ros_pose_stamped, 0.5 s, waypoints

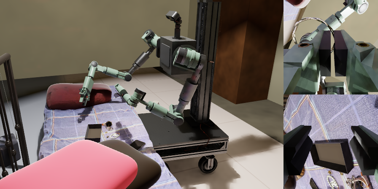R 724 -91 172, 32 64 -70, -32 -62 -72, 42. L 477 24 308, 14 -99 -1, 50 7 86, 3. Base. Camera 668 1673 858, -20 -92 -34, -98 22 0
right_pose: {position: {x: 0.7237, y: -0.0911, z: 0.1717}, orientation: {x: -0.896, y: 0.216, z: -0.090, w: 0.378}}
right_gripper: {position: 0.0422}
left_pose: {position: {x: 0.4766, y: 0.0239, z: 0.3084}, orientation: {x: 0.670, y: 0.234, z: -0.135, w: 0.692}}
left_gripper: {position: 0.0031}
base: {forward: 0.0000, left: 0.0000, turn_left: 0.000}

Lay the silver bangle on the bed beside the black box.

right_pose: {position: {x: 0.5807, y: -0.0575, z: 0.2493}, orientation: {x: -0.836, y: 0.210, z: 0.004, w: 0.508}}
right_gripper: {position: 0.0415}
left_pose: {position: {x: 0.4767, y: 0.0240, z: 0.3081}, orientation: {x: 0.670, y: 0.234, z: -0.135, w: 0.692}}
left_gripper: {position: 0.0000}
base: {forward: -0.0001, left: -0.0001, turn_left: -0.001}
